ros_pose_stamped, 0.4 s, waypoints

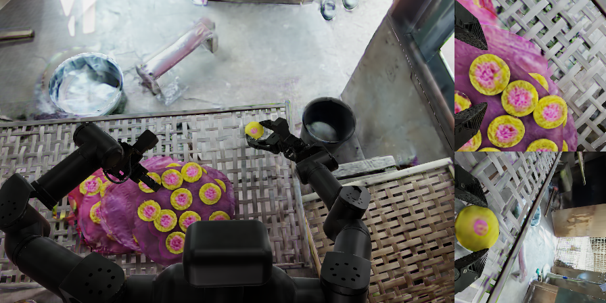R 618 -89 2, 59 63 -50, 71 -70 -5, 72. L 383 287 73, 4 -15 -99, -63 -77 9, 88. Camera 31 -18 1283, 36 2 -93, 1 -100 -2
right_pose: {position: {x: 0.6178, y: -0.0888, z: 0.0021}, orientation: {x: -0.804, y: -0.325, z: -0.451, w: 0.212}}
right_gripper: {position: 0.0717}
left_pose: {position: {x: 0.3827, y: 0.2866, z: 0.0725}, orientation: {x: 0.940, y: -0.332, z: 0.042, w: 0.065}}
left_gripper: {position: 0.0878}

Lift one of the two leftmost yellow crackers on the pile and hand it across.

right_pose: {position: {x: 0.6208, y: -0.0865, z: -0.0025}, orientation: {x: -0.805, y: -0.321, z: -0.452, w: 0.212}}
right_gripper: {position: 0.0821}
left_pose: {position: {x: 0.3813, y: 0.2875, z: 0.0701}, orientation: {x: 0.939, y: -0.336, z: 0.041, w: 0.067}}
left_gripper: {position: 0.0876}
